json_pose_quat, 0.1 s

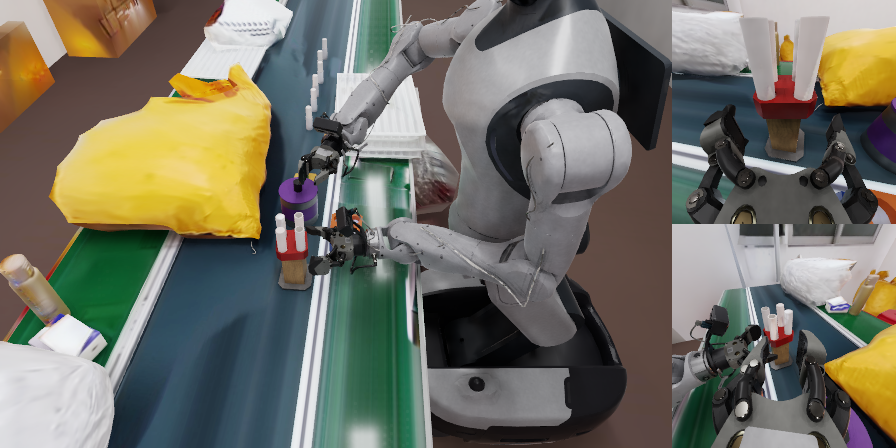R 421 -51 232, 42 91 1, 91 -42 0, 39. L 425 76 119, 100 9 0, 9 -100 0, 112. Camera 357 755 919, 0 -69 -73, -100 1 0
{"right": {"position": [0.421, -0.051, 0.232], "rotation": [0.383, -0.594, -0.379, -0.597], "gripper": 0.039}, "left": {"position": [0.425, 0.076, 0.119], "rotation": [0.032, -0.706, -0.033, -0.707], "gripper": 0.112}}

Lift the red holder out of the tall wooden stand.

{"right": {"position": [0.422, -0.051, 0.233], "rotation": [0.382, -0.592, -0.379, -0.600]}, "left": {"position": [0.436, 0.076, 0.119]}}
